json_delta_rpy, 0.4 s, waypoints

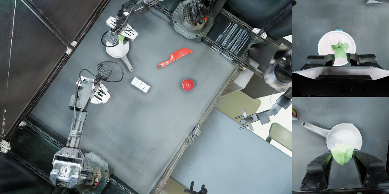R 230 -156 91, -1 39 -92, 100 1 0, 38. L 167 122 146, 0 -1 -100, -100 0 0, 25. Camera -99 117 1417, 5 -9 -99, -83 -55 0

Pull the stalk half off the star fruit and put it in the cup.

{"right": {"position": {"x": 1.8, "y": -2.3, "z": -19.9}, "rotation": {"roll": -0.3, "pitch": 0.8, "yaw": -0.7}, "grip": 0.00}, "left": {"position": {"x": 2.7, "y": 2.0, "z": -3.6}, "rotation": {"roll": 0.6, "pitch": 0.0, "yaw": 0.2}, "grip": 0.00}}
